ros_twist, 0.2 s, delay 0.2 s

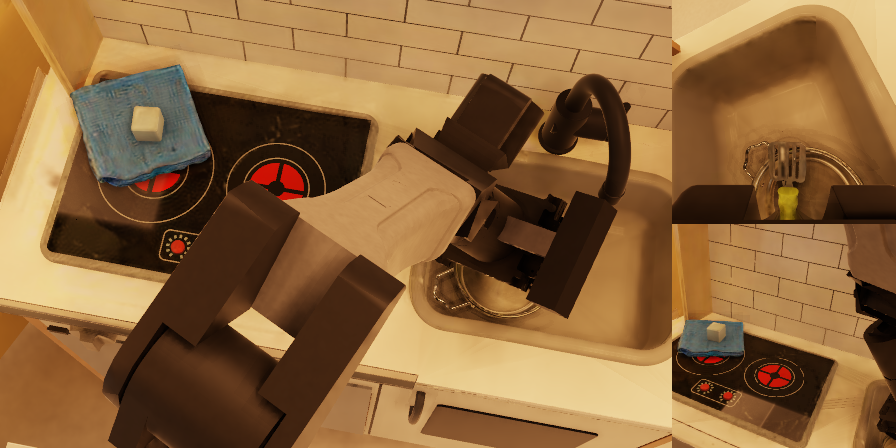R 402 -245 -29, 7 -59 -80, -92 26 -28, 11. Camera 97 -145 780, 35 6 -94, 18 -98 0

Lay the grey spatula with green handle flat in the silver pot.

twist: {linear: {x: 0.037, y: 0.002, z: -0.005}, angular: {x: -0.10, y: -0.19, z: 0.19}}
gripper: {position: 0.000}
